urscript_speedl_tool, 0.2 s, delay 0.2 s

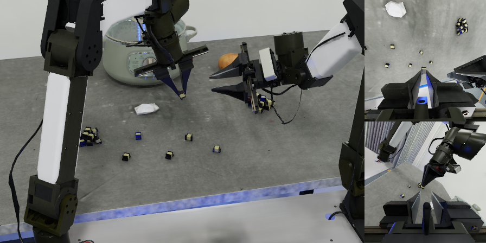R 73 584 1085, -99 14 -5, -13 -57 81, 27. L -4 596 1073, 26 96 5, 95 -26 18, 12. Camera 748, 0 53 85, 100 0 0

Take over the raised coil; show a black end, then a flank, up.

speedl(in_tool([0.006, -0.017, -0.013, -0.21, -0.08, -0.70]), a=5) # right
rq_move(176) # right
speedl(in_tool([-0.001, 0.003, -0.001, 0.00, 0.00, 0.00]), a=5) # left
rq_move(255) # left
